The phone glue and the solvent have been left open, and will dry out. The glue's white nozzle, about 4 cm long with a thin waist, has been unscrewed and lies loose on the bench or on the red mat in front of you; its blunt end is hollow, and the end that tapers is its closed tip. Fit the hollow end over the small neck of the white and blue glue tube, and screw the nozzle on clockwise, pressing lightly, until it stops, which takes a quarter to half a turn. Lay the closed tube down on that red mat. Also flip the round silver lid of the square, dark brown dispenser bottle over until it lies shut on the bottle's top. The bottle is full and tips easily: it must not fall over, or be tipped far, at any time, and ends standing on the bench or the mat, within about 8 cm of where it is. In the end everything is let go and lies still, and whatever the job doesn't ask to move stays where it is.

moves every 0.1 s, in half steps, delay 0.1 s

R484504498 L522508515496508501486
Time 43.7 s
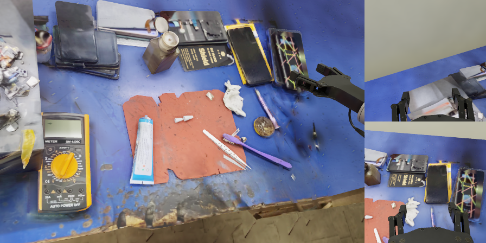C558 R614630354464557574590503542072e631621231 L456601326513528595599498487073e466616195

R466510498500498500500 L544516530493518505486
R454514494 L555520540491522507476
R454514494500496500500 L557520542489522507483
R452512494 L559520544489524507490
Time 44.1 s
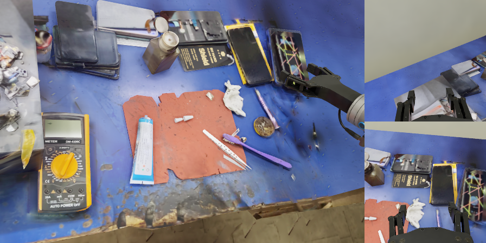C558 R607632354463557573590502544072e629622230 L466605333524534591597500474046e460614201

R470508496 L535510527496514503500
R468510496500496500500 L533512527494514503485
R462512495 L548520535491518505485
R452514494500496500500 L557520542491522507490
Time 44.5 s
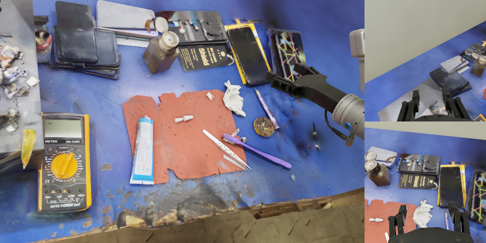C558 R600634353462557573589502545072e626622230 L475608339534540585593501462032e455612209

R468508496 L537512527493514505500
R470510496 L533510529493514505485
R462512495500498498500 L546518534491520505485
R450514493500494500500 L555520542491522507490
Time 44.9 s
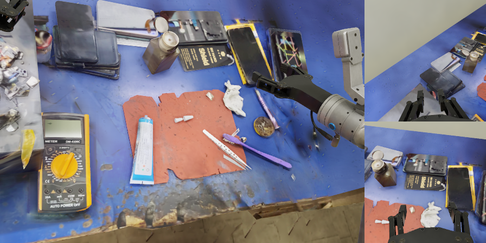C558 R593636352461557572588501547072e623623229 L485611345544546578587501450017e452609219

R468508496 L533510529495512505500
R472510496 L535510527496514503485
R464512495500498500500 L548518535491520505485
R452514494 L559520542489522505494
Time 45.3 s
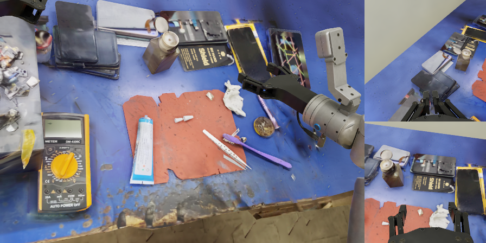C558 R587637352459557572587501549072e620623228 L493615351551551569580502440000e450605230

R470512496 L537510529494512503500
R468510496500496500500e506500501 L537516527496510503500
R462514495e506500501 L546528532496512503500
R455518492498496498500 L560532538494514503500
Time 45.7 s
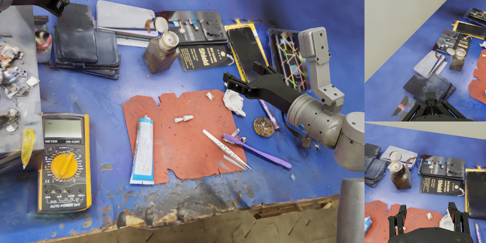C558 R580639351458556571587500550072e618624228 L502619358556555562574501433000e452602241

R469512494 L535520525496508501500
R470510498500496500500 L533524523
R464512499 L539540525500502500500
R454514498 L555550527
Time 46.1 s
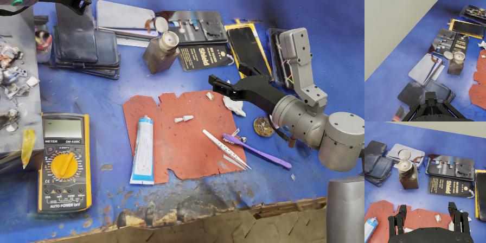C558 R573642350457557570585500552072e617624228 L510625363558557559571501430000e457602248

R468508498e507500507 L532532518
R471512502500496500500e513500510 L532532516
R471524506 L537542525
R461526507 L551552527
